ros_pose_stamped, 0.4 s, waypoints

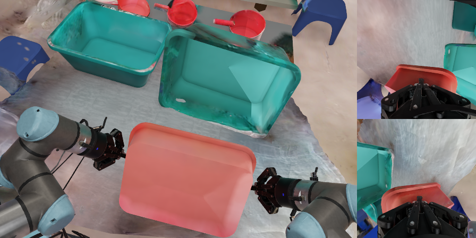R 319 -222 193, 27 47 -84, -87 -26 -43, 0. L 313 184 196, 29 -47 -83, 86 -24 44, 0. Camera -6 1 956, 55 6 -84, 24 -97 9
right_pose: {position: {x: 0.3194, y: -0.2223, z: 0.1931}, orientation: {x: -0.793, y: 0.539, z: 0.022, w: 0.283}}
right_gripper: {position: 0.0005}
left_pose: {position: {x: 0.3125, y: 0.1838, z: 0.1962}, orientation: {x: 0.788, y: 0.543, z: -0.014, w: 0.290}}
left_gripper: {position: 0.0000}

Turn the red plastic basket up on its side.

right_pose: {position: {x: 0.3370, y: -0.2210, z: 0.1967}, orientation: {x: -0.794, y: 0.527, z: 0.000, w: 0.303}}
right_gripper: {position: 0.0000}
left_pose: {position: {x: 0.3297, y: 0.1821, z: 0.2008}, orientation: {x: 0.789, y: 0.532, z: 0.011, w: 0.308}}
